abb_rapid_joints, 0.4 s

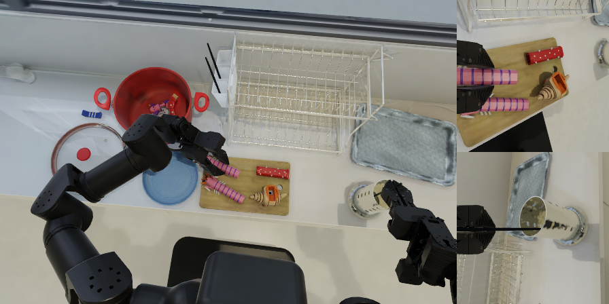R joints 40 -58 -67 -143 41 -68 74, 342 -375 249, 71 -10 -70, 1 99 -13, 5. L joints -45 51 -52 -114 6 34 -77, 378 85 82, -12 -52 -85, -96 27 -3, 29. Camera 147 35 1019, 29 4 -96, 13 -99 0
T_ROB_R: MoveAbsJ [39.7,-58.1,-66.5,-143.1,41.0,-67.6,74.1], vmax, fine, tool0;
T_ROB_R: g_MoveTo 5.2;
T_ROB_L: MoveAbsJ [-44.7,50.8,-51.9,-114.1,5.6,34.4,-76.5], vmax, fine, tool0;
T_ROB_L: g_MoveTo 28.8;

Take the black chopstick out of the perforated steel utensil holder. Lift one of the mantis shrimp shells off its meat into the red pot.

T_ROB_R: MoveAbsJ [40.4,-50.3,-85.3,-133.7,22.5,-66.7,77.6], vmax, fine, tool0;
T_ROB_R: g_MoveTo 0.0;
T_ROB_L: MoveAbsJ [-36.0,66.8,-45.2,-108.4,13.0,3.2,-76.7], vmax, fine, tool0;
T_ROB_L: g_MoveTo 0.0;
